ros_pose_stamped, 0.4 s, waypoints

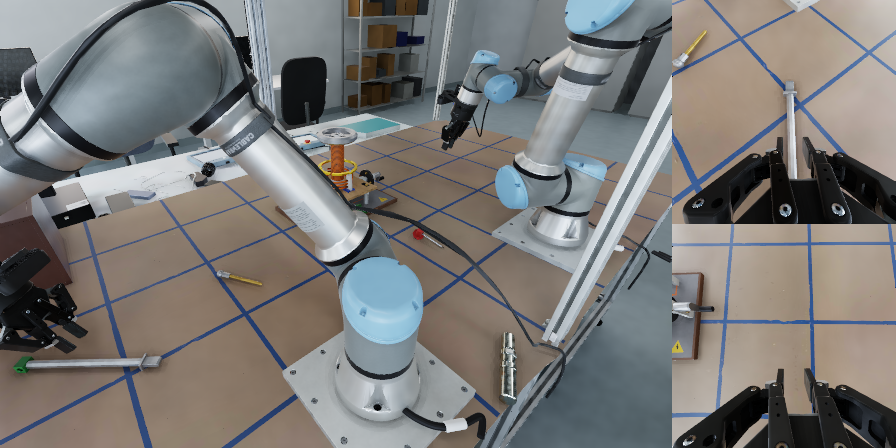R 440 -426 157, 26 1 -97, 3 -100 0, 29. L 385 777 77, -31 -39 -87, -79 61 1, 29. Camera -235 641 579, 66 -52 -54, -63 -78 -1
right_pose: {position: {x: 0.4397, y: -0.4255, z: 0.1574}, orientation: {x: -0.992, y: -0.013, z: -0.129, w: 0.002}}
right_gripper: {position: 0.0289}
left_pose: {position: {x: 0.3848, y: 0.7772, z: 0.0765}, orientation: {x: 0.426, y: -0.868, z: 0.109, w: 0.232}}
left_gripper: {position: 0.0292}

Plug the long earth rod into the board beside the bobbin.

right_pose: {position: {x: 0.4397, y: -0.4254, z: 0.1573}, orientation: {x: -0.992, y: -0.013, z: -0.129, w: 0.002}}
right_gripper: {position: 0.0285}
left_pose: {position: {x: 0.3817, y: 0.7788, z: 0.0732}, orientation: {x: 0.426, y: -0.867, z: 0.114, w: 0.231}}
left_gripper: {position: 0.0297}
